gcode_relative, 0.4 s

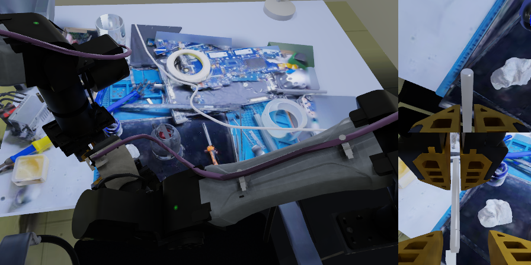R 156 63 82, 75 38 -55, 48 -88 4, 34. L 210 104 82, -9 -4 -99, 51 -86 -1, 7. Camera -77 -12 572, 52 -16 -84, -17 -98 9

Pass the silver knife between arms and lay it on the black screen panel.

T1 G91 G1 X5.5 Y4.3 Z-4.9 A0.1 B0.0 C0.0 S33.7
T2 G91 G1 X-1.0 Y0.2 Z2.2 A-0.1 B0.0 C0.1 S2.0
